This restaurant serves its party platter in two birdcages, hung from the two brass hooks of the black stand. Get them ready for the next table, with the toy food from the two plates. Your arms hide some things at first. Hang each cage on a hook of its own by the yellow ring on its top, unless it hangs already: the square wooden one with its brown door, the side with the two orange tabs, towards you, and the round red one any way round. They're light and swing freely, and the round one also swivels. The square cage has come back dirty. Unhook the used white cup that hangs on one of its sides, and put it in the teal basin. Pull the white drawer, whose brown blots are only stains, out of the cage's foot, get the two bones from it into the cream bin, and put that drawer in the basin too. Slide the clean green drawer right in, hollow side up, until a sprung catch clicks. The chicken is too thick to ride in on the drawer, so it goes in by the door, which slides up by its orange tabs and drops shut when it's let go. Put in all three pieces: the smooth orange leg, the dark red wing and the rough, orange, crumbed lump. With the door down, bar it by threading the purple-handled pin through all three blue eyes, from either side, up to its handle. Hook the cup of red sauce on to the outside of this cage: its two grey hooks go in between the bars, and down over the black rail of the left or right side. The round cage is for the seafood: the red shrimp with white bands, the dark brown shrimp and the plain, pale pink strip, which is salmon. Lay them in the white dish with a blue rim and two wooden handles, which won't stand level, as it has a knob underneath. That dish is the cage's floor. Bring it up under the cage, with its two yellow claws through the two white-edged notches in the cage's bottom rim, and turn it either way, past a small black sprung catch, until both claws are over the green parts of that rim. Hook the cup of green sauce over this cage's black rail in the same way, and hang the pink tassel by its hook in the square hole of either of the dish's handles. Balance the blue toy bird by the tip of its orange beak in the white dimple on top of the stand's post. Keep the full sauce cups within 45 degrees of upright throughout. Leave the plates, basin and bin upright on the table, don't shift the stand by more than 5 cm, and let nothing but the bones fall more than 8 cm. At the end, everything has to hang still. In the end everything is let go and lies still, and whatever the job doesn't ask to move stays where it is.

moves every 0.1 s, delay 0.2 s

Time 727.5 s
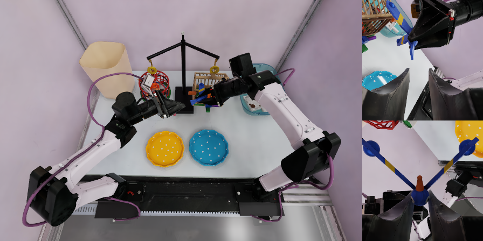C559 R511640357428564528536568436017 L497634348587500550535430438024

R499497499
hold
hold
hold
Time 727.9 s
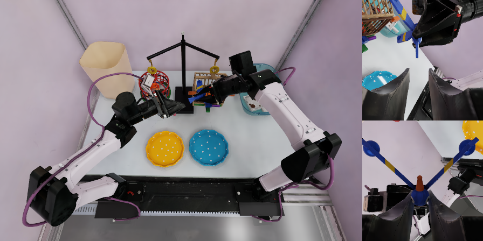C559 R509637357426561528535571439017 L497634348587500550535430438024

hold
L504500502
L507500504
L514500509501500501500
L517497512
L517491514503499500500
L514483513506499499500
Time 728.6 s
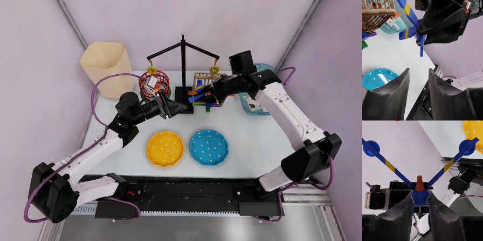C559 R509636357426561528535571439017 L499638349587503549536428440024

L511479512507498498500
L509480510507498498500
L509481510507499498500
L509481510507499498500
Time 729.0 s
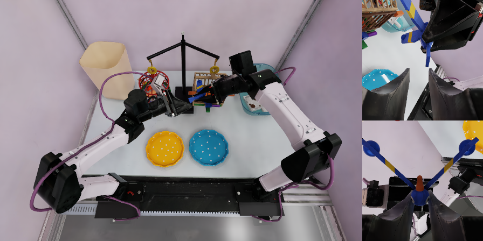C559 R509636357426561528535571439017 L504639351587506549537428442024

L508481510507499498500
L508482509507499498500
L505482507507499498500
L503482507507499498500
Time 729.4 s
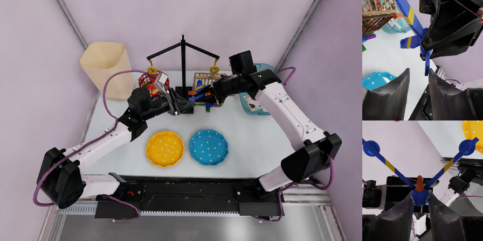C559 R509637357426561528535571439017 L506639353587506549537428442024

L501482506507499498500
L501482506507499498500
L501482505507499498500
L501482505507499498500
L501484504507499498500
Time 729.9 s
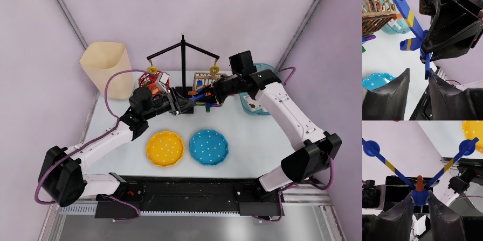C559 R509637357426561528535571439017 L507639353587506549538428442024

L500489503505499499500
L500495501
hold
hold
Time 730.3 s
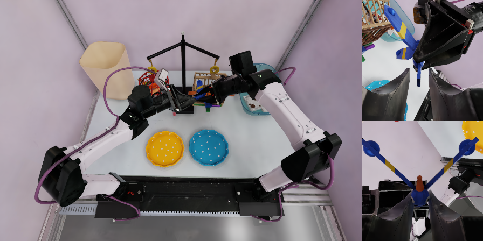C559 R509637357426561528535571439017 L507635355587501550537431438024

hold
hold
L500501499499501500476
L500501499499501500476
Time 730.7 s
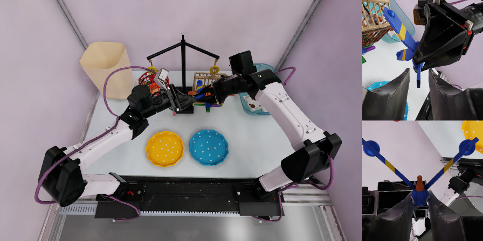C559 R509637357426561528535571439017 L507634355586501550537431438024

L500501499499501500485
hold
hold
hold
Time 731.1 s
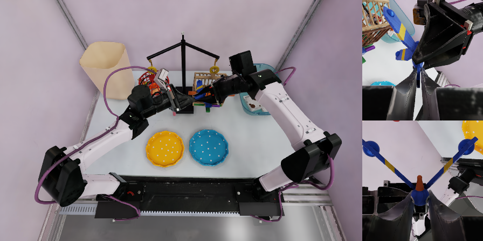C559 R509637357426561528536571439017 L508634355586501550537431438004

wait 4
R500500500500500500526
R500500500500500500526
R500500500500500500524
hold
hold
hold
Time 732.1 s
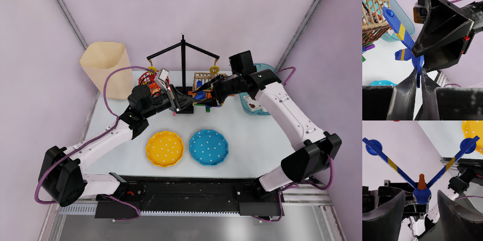C559 R509637357426561528536571439042 L508635354587502550537431438004

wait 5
R505499496
R509498492498499499500
R516495489499498498500
R522490484499497497500
R531484485503497495500
R536481484506497494500
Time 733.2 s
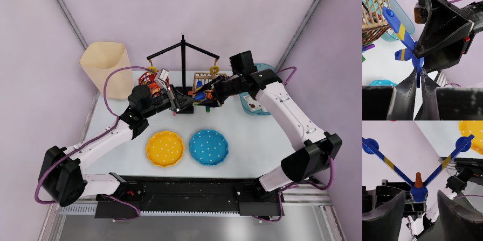C559 R511637356427563527537570439042 L508635354587502550537431438004

R539483485511496490500
R540488486513495487500
R539496487515495483500
R541502490517495480500
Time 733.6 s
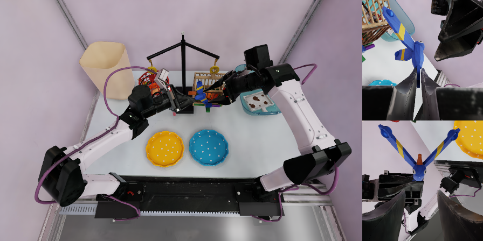C559 R521631355430564532542573445042 L508635354587502550537431438004

R542507492518495478500
R543508494518496477500
R543508495519496477500
R543509495519496477500
